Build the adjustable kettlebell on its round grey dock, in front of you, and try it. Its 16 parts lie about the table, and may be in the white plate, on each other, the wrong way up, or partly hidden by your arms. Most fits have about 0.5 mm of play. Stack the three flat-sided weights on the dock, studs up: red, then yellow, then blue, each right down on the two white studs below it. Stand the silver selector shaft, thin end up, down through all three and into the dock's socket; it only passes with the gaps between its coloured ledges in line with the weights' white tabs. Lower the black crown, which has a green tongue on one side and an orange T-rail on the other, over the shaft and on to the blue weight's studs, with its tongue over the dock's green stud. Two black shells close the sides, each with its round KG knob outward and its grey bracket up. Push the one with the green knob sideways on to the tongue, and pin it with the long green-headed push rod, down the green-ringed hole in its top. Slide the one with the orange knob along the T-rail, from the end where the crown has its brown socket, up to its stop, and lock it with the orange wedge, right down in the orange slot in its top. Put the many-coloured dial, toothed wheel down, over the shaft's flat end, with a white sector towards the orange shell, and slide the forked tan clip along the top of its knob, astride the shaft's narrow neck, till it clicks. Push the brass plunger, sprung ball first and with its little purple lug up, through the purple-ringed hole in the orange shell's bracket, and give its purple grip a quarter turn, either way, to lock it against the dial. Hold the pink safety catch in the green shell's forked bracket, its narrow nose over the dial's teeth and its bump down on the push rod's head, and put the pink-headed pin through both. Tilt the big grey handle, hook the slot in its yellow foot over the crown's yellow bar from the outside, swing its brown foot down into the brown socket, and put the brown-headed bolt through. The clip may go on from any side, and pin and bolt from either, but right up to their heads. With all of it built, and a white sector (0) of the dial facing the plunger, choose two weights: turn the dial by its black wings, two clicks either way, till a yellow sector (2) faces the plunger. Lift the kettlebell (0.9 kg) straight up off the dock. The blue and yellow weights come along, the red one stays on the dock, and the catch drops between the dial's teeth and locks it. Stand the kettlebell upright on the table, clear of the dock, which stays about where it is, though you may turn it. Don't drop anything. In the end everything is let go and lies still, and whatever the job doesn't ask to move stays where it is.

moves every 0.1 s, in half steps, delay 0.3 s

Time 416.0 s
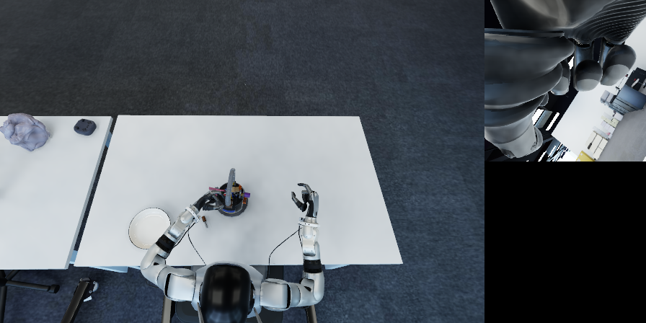C561 R556712336419483557556447564030e565734253 L483736331599501484516498599025e426732273

L488500503
L492500502
L494500502
L494500502
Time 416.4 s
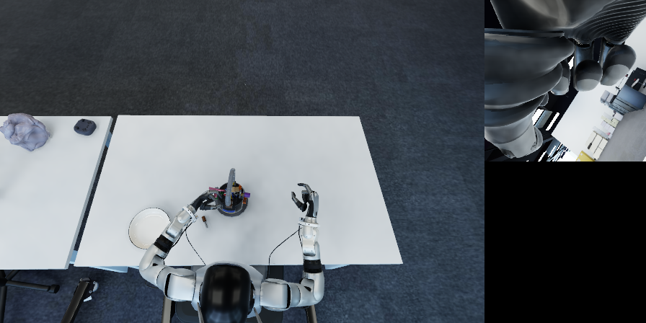C561 R556712336419483557556447564031e565734253 L481736331599501484516498599025e425732272

L494500502
L496500502
hold
hold
hold
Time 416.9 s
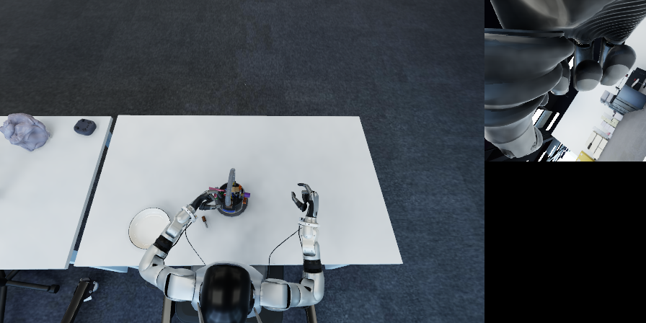C561 R556712336419483557556447564031e565734253 L480736332599500485515498599025e425732272

L492508500511498509500
L486516501521498517500
L480530497536504536500
L478542493547508547500
L477554489550518559500
L477558487548524563500
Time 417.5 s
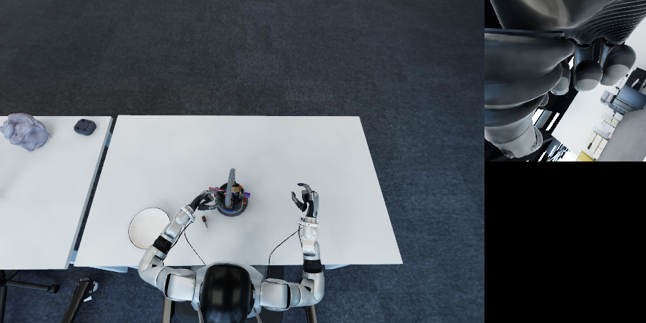C561 R556712336419483557556447564031e565734253 L478737332599506486514492599025e424731271

L475562486544532565500
L475564484540538566500
L469568484532544566500
L465570484524546567500
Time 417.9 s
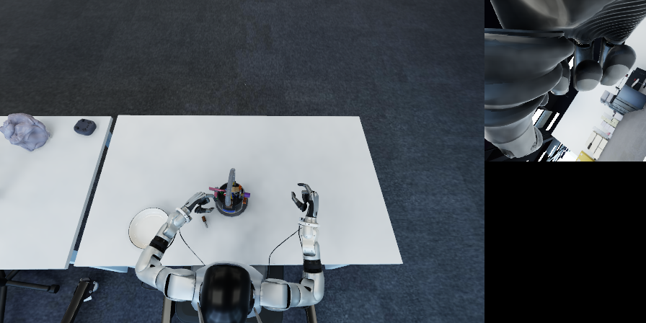C561 R556712336419483557556447564031e565734253 L474745330589542484530472591025e423729272

L459572484514550565500
L453574485508550564500
L453570487499546556500
L457566485493542551500
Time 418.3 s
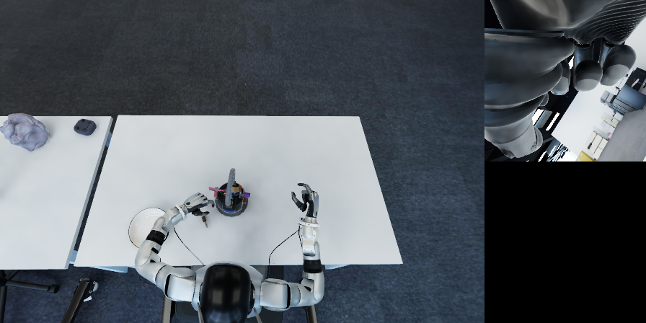C561 R556712336419483557556447564031e565734253 L469754328561575476563472573025e423726276

L469564488492526533500
L477566489493512516500
L486546493496504508500
L490522499498502506500
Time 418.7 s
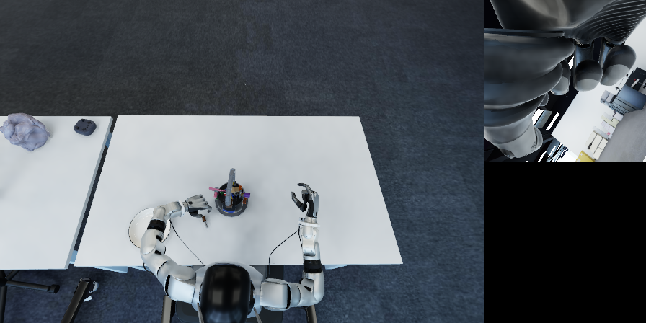C561 R556712336419483557556447564031e565734253 L463764327527590466585494552025e427723285

L494506502
L498502504
hold
hold
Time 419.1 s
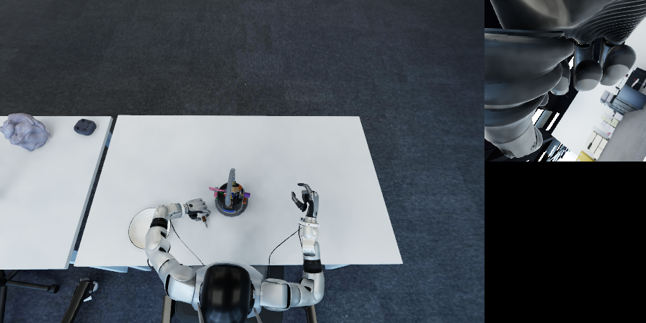C561 R556712336419483557556447564031e565734253 L461771326522590462587499549025e430724288

hold
hold
hold
hold
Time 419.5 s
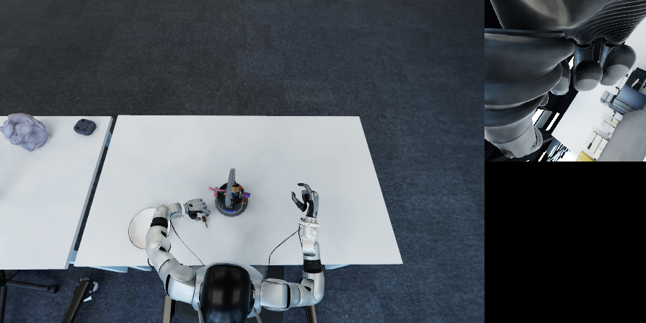C561 R556712336419483557556447564031e565734253 L461772326521590462588500548025e431724288

L500508500
L500516500
L498524500
L496526500
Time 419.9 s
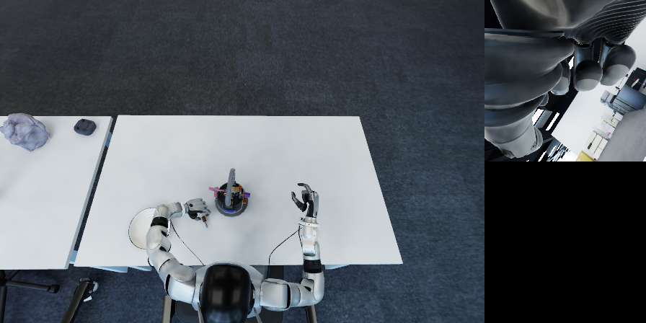C561 R556712336419483557556447564031e565734253 L461772326521590462588500548025e431724288

L498522496498500502491
L498518492498500502491
L500510494500500500479
L500508494500500500482
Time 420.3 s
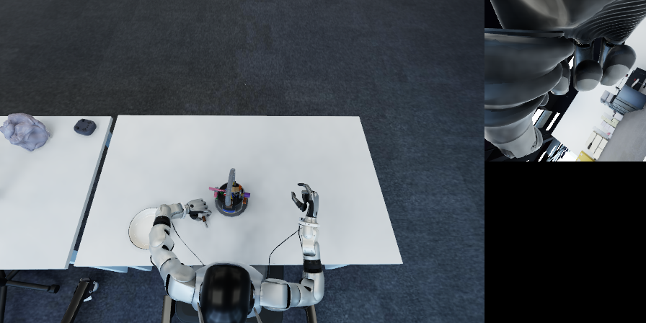C561 R556712336419483557556447564031e565734253 L461775326521590463587499548025e433725290

L500506494498500500490
L500506494498500500490
L498506494498500500490
L498496494
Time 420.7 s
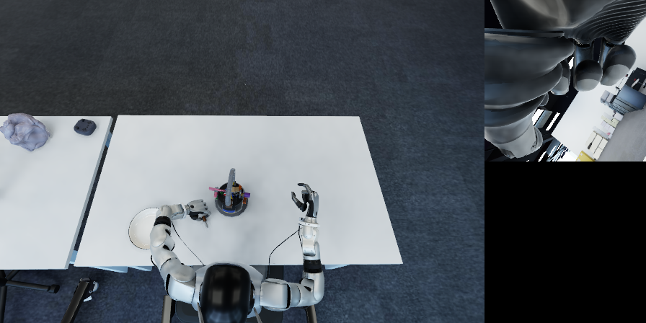C561 R556712336419483557556447564031e565734253 L461776326521591463587499548015e434725290

L498486494
L500468496
L504450502
L508458505
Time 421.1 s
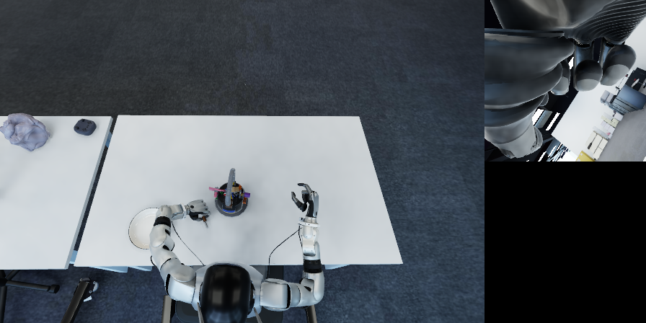C561 R556712336419483557556447564031e565734253 L461776326521591463588500548015e433725289

L510474505
L508488504
L504492504
L504492504
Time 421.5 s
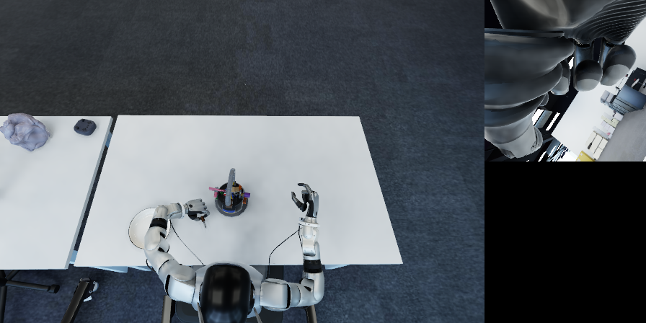C561 R556712336419483557556447564031e565734253 L461771325519590462588501548015e430724287

L502492504
L502494504
L500496502
hold
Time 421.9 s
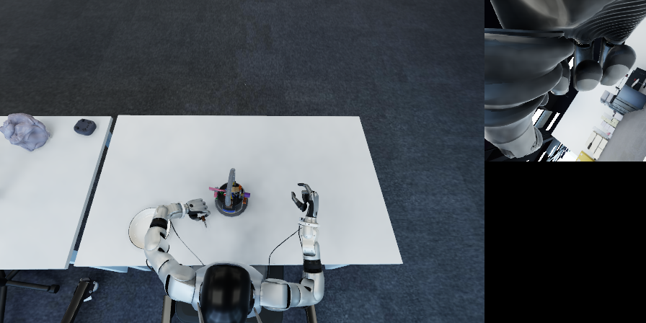C561 R556712336419483557556447564031e565734253 L461771325520590462588501548015e430724287

hold
L502494504506492494490
L504490508511486487490
L511480513522472475490
L515468521532462468490
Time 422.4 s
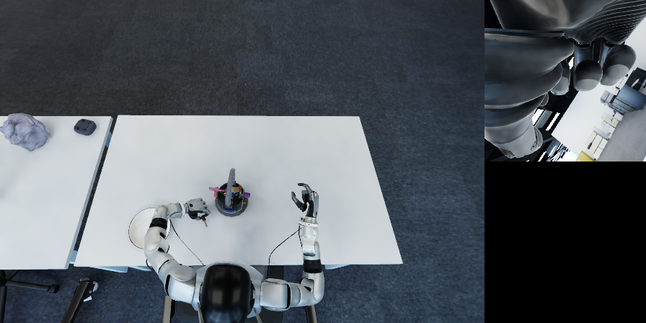C561 R556712336419483557556447564031e565734253 L461770325522590463587499549015e429724286

L516456527540452465490
L518444537544448465490
L512440539546442467490
L507438542546440469490
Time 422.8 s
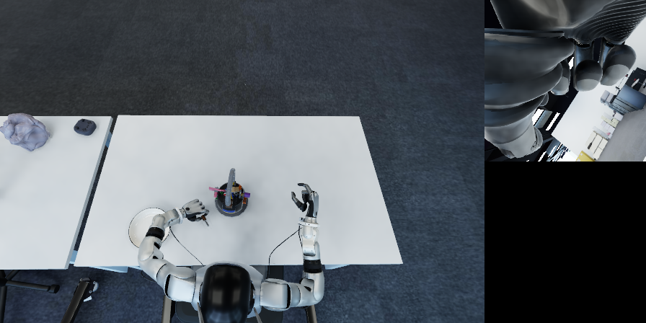C561 R556712336419483557556447564031e565734253 L461769326539589478575482563015e424727277

L504438540544438471490
L498440540545436475490
L496448534539440478490
L494454530535446480490
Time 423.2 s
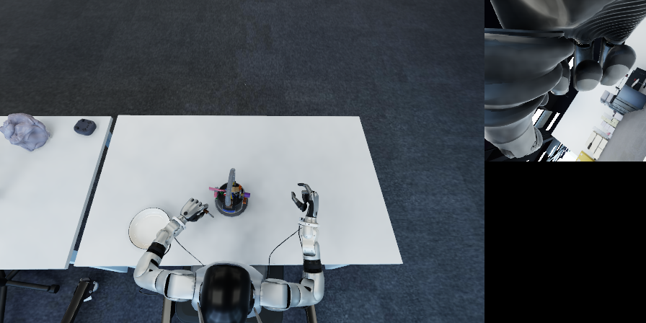C561 R556712336419483557556447564031e565734253 L464761330558580516543453577015e423732266

L511468519525462486490
L532480506518476493490e552538493
L548492495508490500490e544530495
L554496491
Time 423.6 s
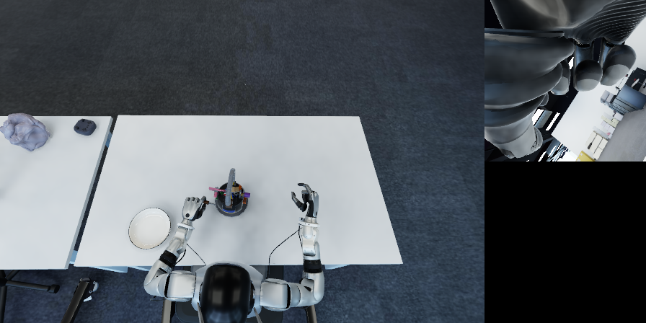C561 R556712336419483557556447564031e565734253 L464754337558563552506433574015e430740260

L535500490502502506490
L524496493504504504490
L516494495
L514494495
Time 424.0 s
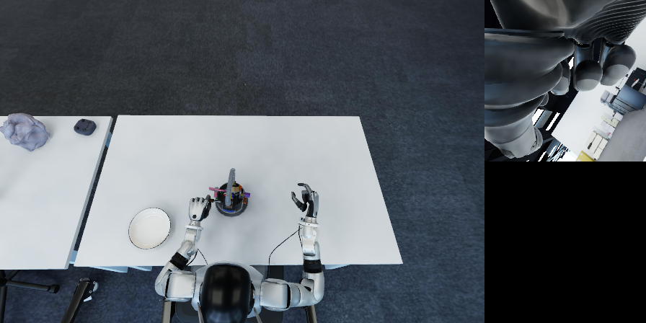C561 R556712336419483557556447564031e565734253 L470752337555559559498430572014e437745260

L514494495
L512496495
L510496495
L506498498
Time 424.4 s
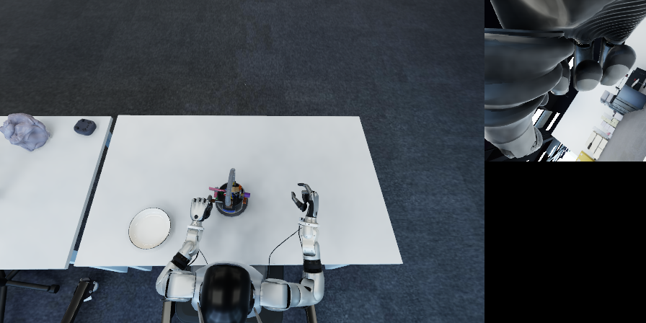C561 R556712336419483557556447564031e565734253 L472752337555559559499430571014e437746260

L504498498
hold
hold
hold
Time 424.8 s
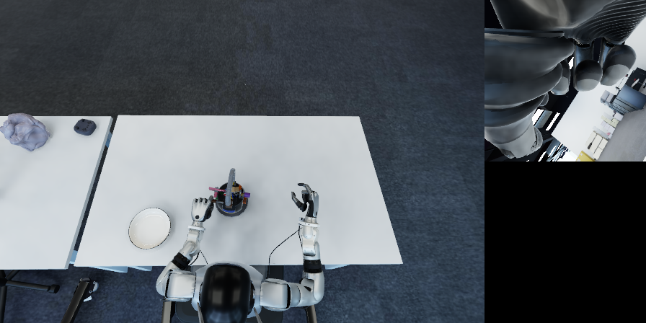C561 R556712336419483557556447564031e565734253 L473752336555559559500429570014e438746260

hold
L504502498498496502490
L508504496496494502490
L506504496496496502490
L502504498
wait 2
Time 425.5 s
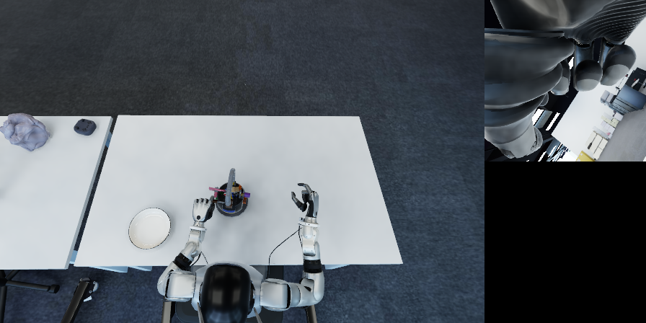C561 R556712336419483557556447564031e565734253 L474752336554559560499429571014e439746260

hold
L502502498
L504502498
L504502500
L506500500
L506500500
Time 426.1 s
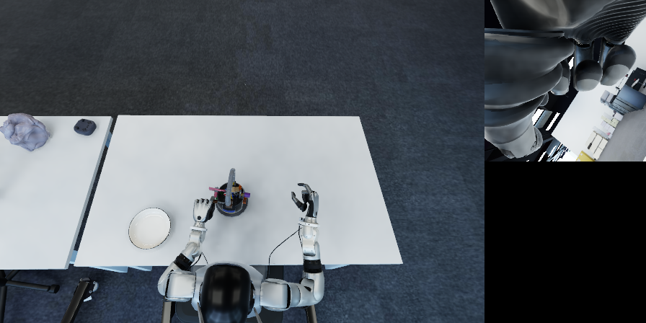C561 R556712336419483557556447564031e565734253 L474752336553560560499430571014e439747260

L506500500
L510500499
L512500499
L510498499
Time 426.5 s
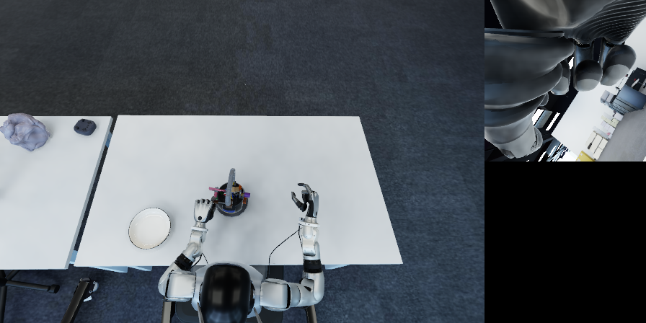C561 R556712336419483557556447564031e565734253 L475752335553561560499430572014e439747260

L508500500
L506500500
L506500500
L504500500
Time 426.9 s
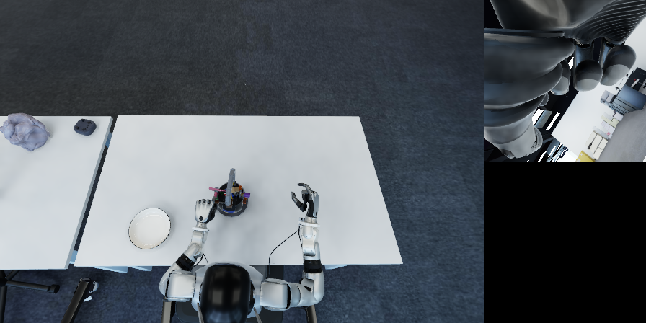C561 R556712336419483557556447564031e565734253 L476752335552560560499430571014e440747260

L504500500
L504500500
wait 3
L504500500514500497490
L504502500530500494490
L502502500530500496490
L500502500520500497490
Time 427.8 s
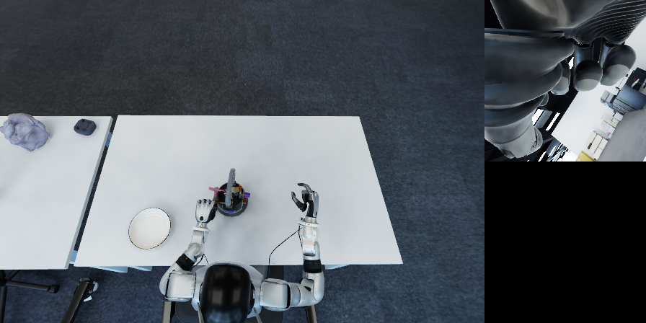C561 R556712336419483557556447564031e565734253 L477752335553560560499429571014e441747260

L500500500494498500490
L500500500474498504490
L500500500460498504490
L500498500458498507490
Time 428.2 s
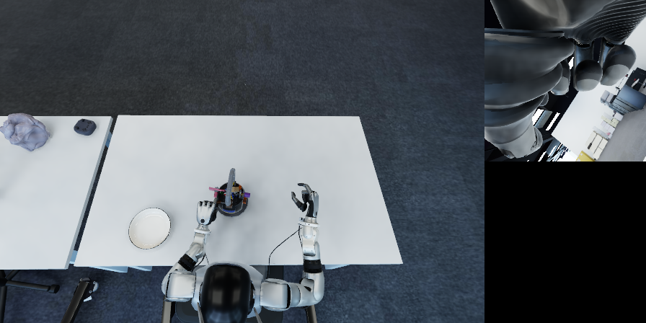C561 R556712336419483557556447564031e565734253 L478752335555550567498420561014e442748260

L500498500458498507490
L498498500460498506490
L498500500490498503490
L500502498518498497490
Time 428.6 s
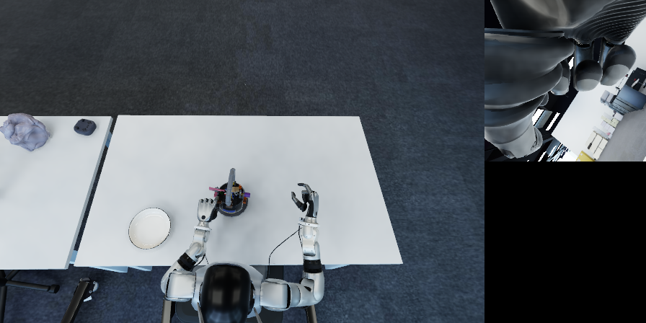C561 R556712336419483557556447564031e565734253 L479752335553565554501436577014e441747261

L500502498538498496490
L502502498542498495490
L502502498542498493490
L502502498542500493490
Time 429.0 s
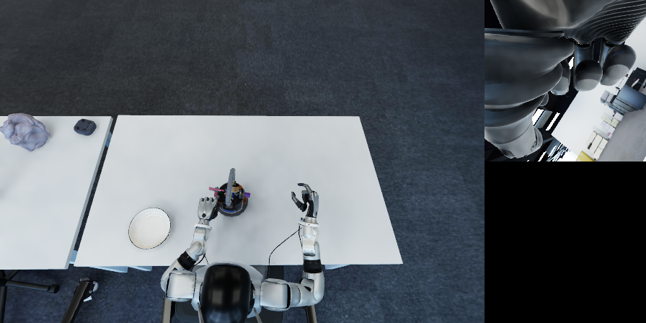C561 R556712336419483557556447564031e565734253 L479752335553567552501438579014e441747262

L504502500522500497490
L504502500502500498490
L504500500480500501490
L506500500466500502490
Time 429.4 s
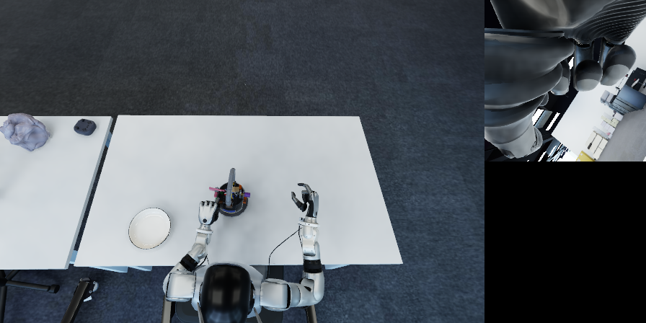C561 R556712336419483557556447564031e565734253 L480752335553551567499421561014e443748260

L506498500474500502490
L504498500488500501490
hold
hold
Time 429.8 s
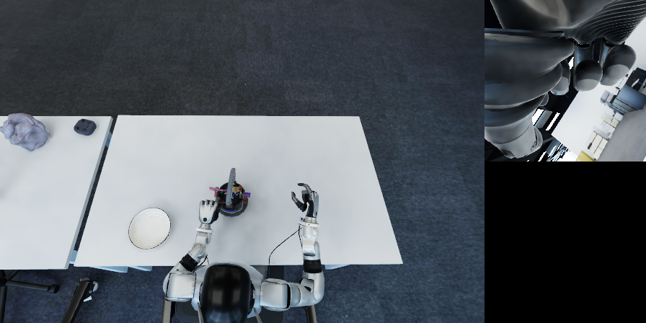C561 R556712336419483557556447564031e565734253 L480752335553558562499428569014e443748260

hold
hold
L500500500514500499490
L502500500530500496490
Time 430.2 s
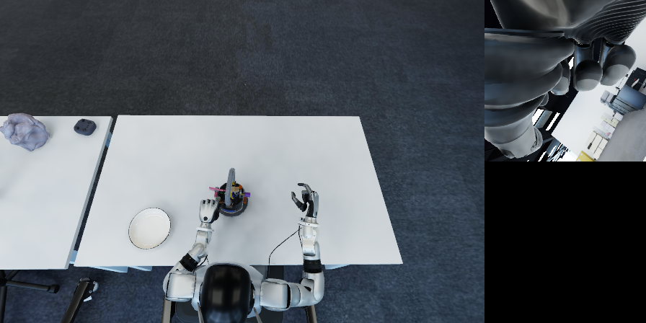C561 R556712336419483557556447564031e565734253 L480752335553560559499430572014e443748261

L502502498530500496490
L500504498522498497490
L502502500496498500490
L502502500474498502490
L502500500460500504490
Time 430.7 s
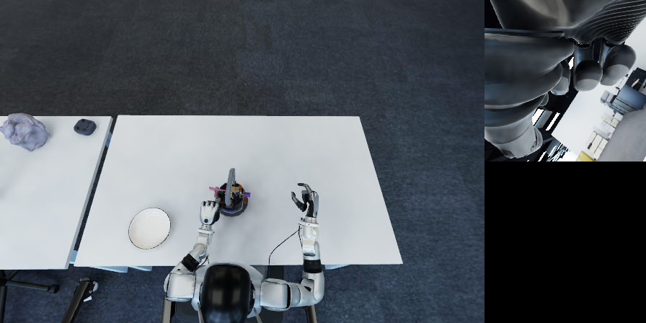C561 R556712336419483557556447564031e565734253 L481752335554551567499421561014e444749260

L502498500458500505490
L502500500458500507490
L502500500458498507490
L504500498488500503490
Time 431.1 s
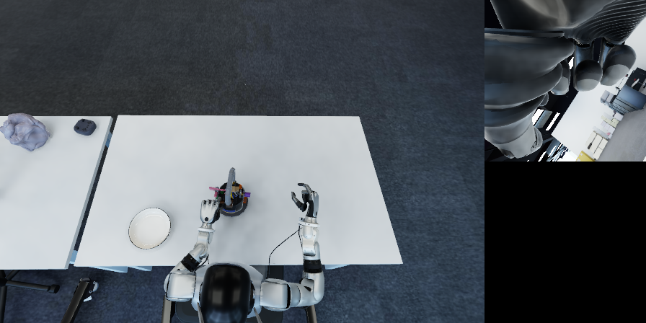C561 R556712336419483557556447564031e565734253 L481752335553561559499430572014e444748261

L504502498516500497490
L506502498536500494490
L508504498540502494490
L508504498542502493490
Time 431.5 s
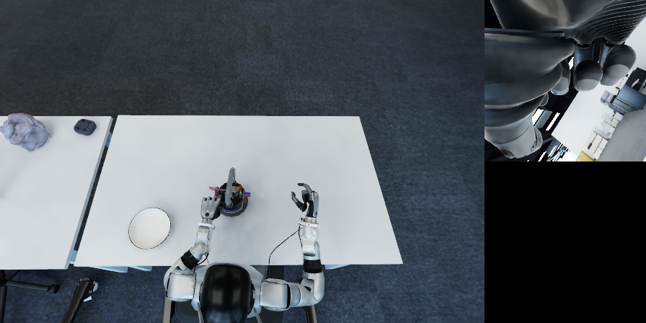C561 R556712336419483557556447564031e565734253 L482752335550571549501443582014e444748264

L508504496544502493490
L508504498522502495490
L510504497500502496490
L512502497476504497490
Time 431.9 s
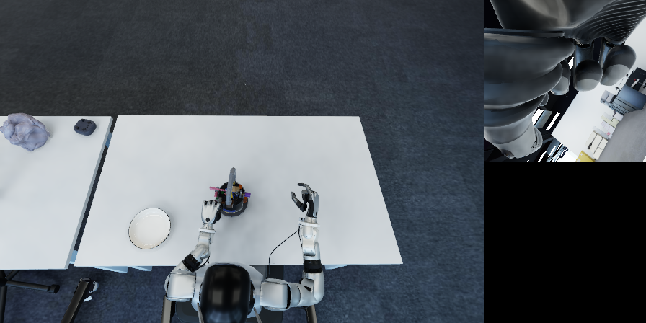C561 R556712336419483557556447564031e565734253 L482752335551555566499424565014e445749261

L512500499464502500490
L510500497472502500490
L510500497486502501490
L510502497
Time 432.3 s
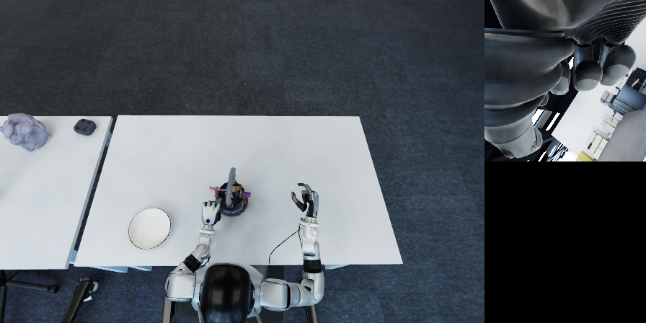C561 R556712336419483557556447564031e565734253 L482752335552555566498424565014e446749261

L510502497
L508502498
L510502497
L508502498
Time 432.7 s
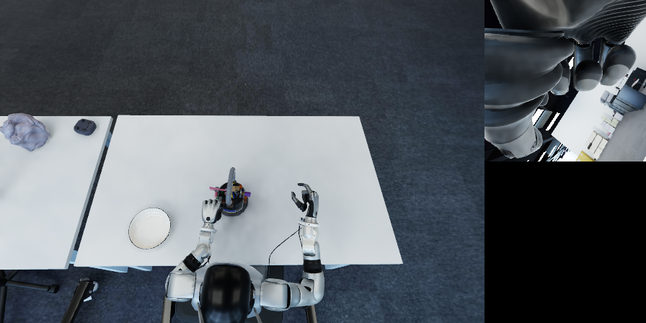C561 R556712336419483557556447564031e565734253 L483752335551561561498430571014e445749261

L508502498
L508502498
L506502498
L506502498
L506500498
L506502498
L506502498
L506502498
L506502498
L506502498
L504502498
L500502498
L498502498
L494502500
L494500500
L496502498
L496502498
L496500500
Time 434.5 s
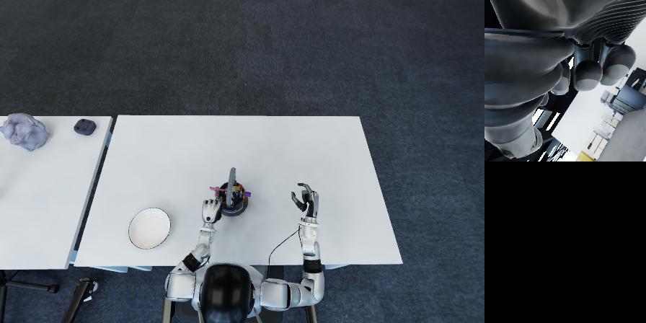C561 R556712336419483557556447564031e565734253 L483752335551561560500430571014e445749261

L494502498
L496502498
L496500500
L496500500
hold
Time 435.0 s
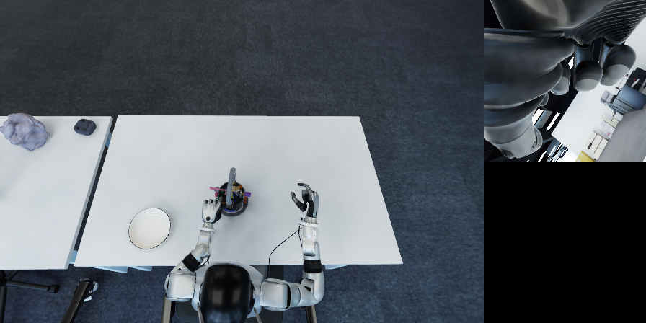C561 R556712336419483557556447564031e565734253 L483752335552561560500430572014e445749261

L500500500500500500514
hold
hold
L492500502502496500493
L492500504502496500492
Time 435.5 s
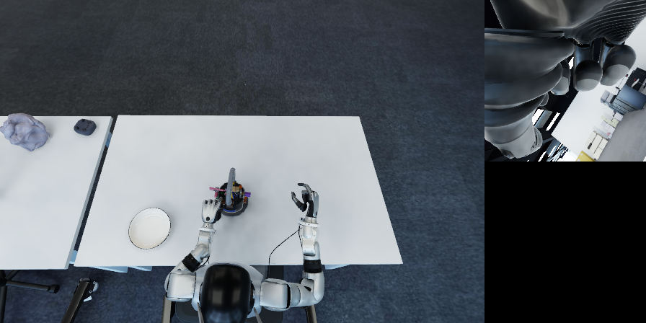C561 R556712336419483557556447564031e565734253 L483752335553561559500430572016e445749261

L494498502
L494502502
L496502502
L496500502
